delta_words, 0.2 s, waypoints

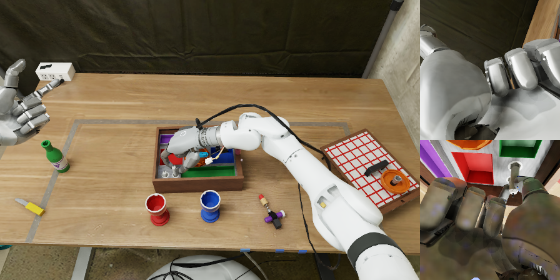R -110 815 491, -19 97 -12, 77 7 -64, 9, tips -58 -156 223, -56 -173 224, -31 -147 129, -10 -149 125, 9 -156 118. L -355 448 497, 75 -40 53, 15 88 45, 95, tips -64 112 217, -67 226 217, -20 150 122, 1 151 118, 20 157 110. Camera 889, 0 80 59, 100 0 0

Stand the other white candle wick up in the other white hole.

R right 2 down 6 tipaway 0 close 9t500500500i500500500 L right 0 tipaway 0 open 1t500500500m500500500
